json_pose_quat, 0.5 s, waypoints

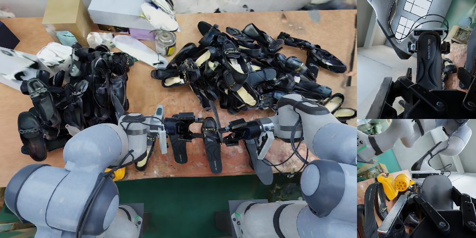R 308 -128 314, -19 98 12, 37 -4 93, 60. L 349 -72 296, -10 -99 4, -39 0 -92, 88. Camera 51 53 1123, 38 -2 -92, -3 -100 1
{"right": {"position": [0.308, -0.128, 0.314], "rotation": [0.202, -0.057, -0.663, -0.719], "gripper": 0.060}, "left": {"position": [0.349, -0.072, 0.296], "rotation": [0.176, 0.102, -0.686, 0.698], "gripper": 0.088}}

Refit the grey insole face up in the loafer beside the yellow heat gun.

{"right": {"position": [0.306, -0.127, 0.312], "rotation": [0.204, -0.063, -0.663, -0.717], "gripper": 0.020}, "left": {"position": [0.343, -0.142, 0.296], "rotation": [0.164, 0.120, -0.689, 0.696]}}
